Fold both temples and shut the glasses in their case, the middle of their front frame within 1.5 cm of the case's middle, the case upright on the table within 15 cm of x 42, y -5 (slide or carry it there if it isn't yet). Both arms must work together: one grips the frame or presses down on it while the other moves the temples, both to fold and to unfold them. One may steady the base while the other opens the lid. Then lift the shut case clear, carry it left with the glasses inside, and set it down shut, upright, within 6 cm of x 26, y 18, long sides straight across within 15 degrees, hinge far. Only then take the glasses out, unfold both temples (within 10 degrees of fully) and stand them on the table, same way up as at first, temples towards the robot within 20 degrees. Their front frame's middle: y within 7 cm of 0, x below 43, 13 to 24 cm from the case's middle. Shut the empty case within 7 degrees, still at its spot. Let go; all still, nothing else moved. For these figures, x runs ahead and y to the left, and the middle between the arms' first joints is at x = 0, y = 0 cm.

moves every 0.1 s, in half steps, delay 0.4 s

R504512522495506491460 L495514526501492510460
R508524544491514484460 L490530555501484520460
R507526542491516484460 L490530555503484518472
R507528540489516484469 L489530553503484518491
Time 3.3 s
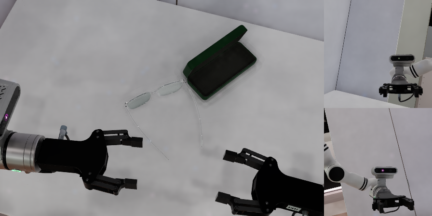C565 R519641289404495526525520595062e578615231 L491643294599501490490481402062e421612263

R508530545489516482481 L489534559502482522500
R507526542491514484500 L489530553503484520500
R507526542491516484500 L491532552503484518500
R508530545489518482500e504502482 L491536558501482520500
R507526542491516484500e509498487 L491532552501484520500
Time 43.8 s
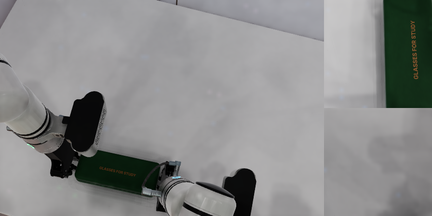C565 R498693299486593534479531407010e559612248 L456693309512599497478500402014e409579288

R525494493496496516486 L479500508
R516496491491492529486 L492500502
R515498494488494532494 L503500487
R508498492489494530500 L502500477
R505498495493496521500 L497502480
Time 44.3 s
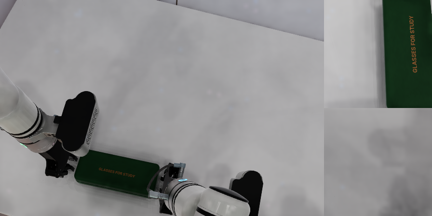C565 R499692297474591532481528406003e567611247 L452694309513599497478500403014e407580287

R504502493492496523500 L494502491
R495500489490492532500
R503502497493500521500
R502498499493500519500
R490498492491494527500
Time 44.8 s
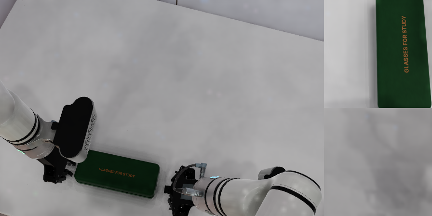C565 R499691294450584522484516403000e580608244 L453694306514599497478500403014e405579286

R500500500491500521500e499506490
R492496500490500523500
R483498492487492528500
R486498493487498522500
R482492495493500512500
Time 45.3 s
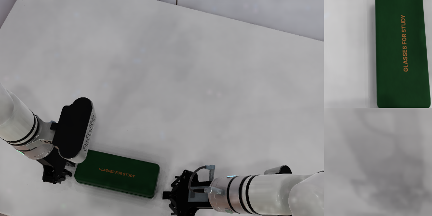C565 R499692293435574514487508401000e583607244 L453694306514599497478500403014e405579286

R491496498
hold
hold
hold
hold
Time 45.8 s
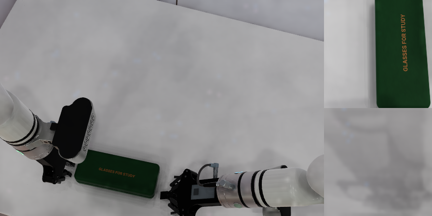C565 R497692292426567508489500401000e579610243 L452694306514599497478500403014e405579286

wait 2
R488500501 L510500497
R476500504 L517502495
R480500503 L517500495
R490502503 L510500497
R496506501 L504500499
R496506501 L504500499
R498506501 L506500498
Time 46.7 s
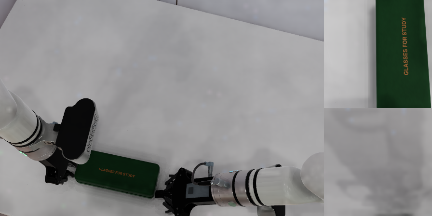C565 R494691293426566508489500401000e578610244 L454694305514599497478500402014e406580286

R499506502 L506500498
R498506501 L504500499
R496504501 L504498499
R496504501e500494508
R498504501e503494510
